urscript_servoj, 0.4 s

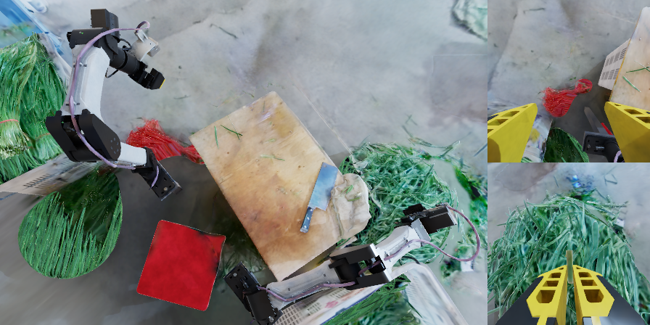R joints -19 166 142 -22 0 0, 652 -505 -39, 66 -23 -72, -33 -94 0, 7. L joints 52 79 76 -69 17 40, 213 478 199, 41 6 -91, 17 -99 1, 93. Camera 105 -113 898, 19 21 -96, 75 -66 0
servoj([-0.3288, 2.8975, 2.4764, -0.3847, 0.0047, 0.0060]) # right
rq_move(237) # right
servoj([0.9145, 1.3704, 1.3178, -1.2017, 0.2947, 0.6921]) # left
rq_move(3) # left

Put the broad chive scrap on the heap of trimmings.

servoj([-0.3288, 2.9315, 2.4726, -0.3414, 0.0071, 0.0049]) # right
rq_move(255) # right
rq_move(0) # left
